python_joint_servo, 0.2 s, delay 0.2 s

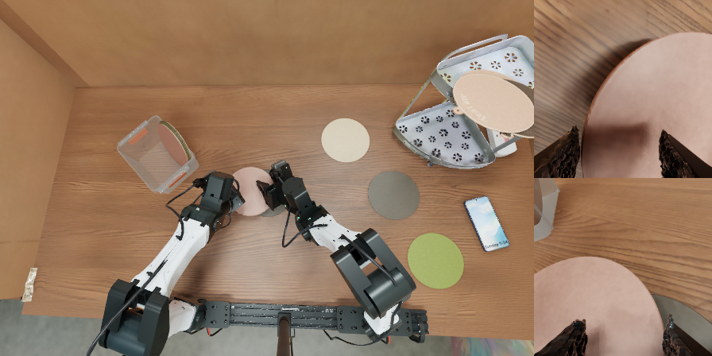R joints 34 115 50 32 -10 16, 392 53 58, 59 63 -50, 54 -77 -32, 46. L joints -16 91 48 -24 -3 -53, 334 160 66, 41 -8 -91, 53 -79 31, 48. Camera 152 -10 945, 27 7 -96, 3 -100 -6
right.servo_j([0.597, 2.000, 0.869, 0.563, -0.176, 0.274])
right.gripper.move(0.046)
left.servo_j([-0.286, 1.582, 0.845, -0.412, -0.044, -0.922])
left.gripper.move(0.048)

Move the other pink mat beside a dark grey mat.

right.servo_j([0.790, 1.847, 0.673, 0.660, -0.081, 0.396])
left.servo_j([-0.359, 1.329, 0.660, -0.415, 0.033, -0.953])
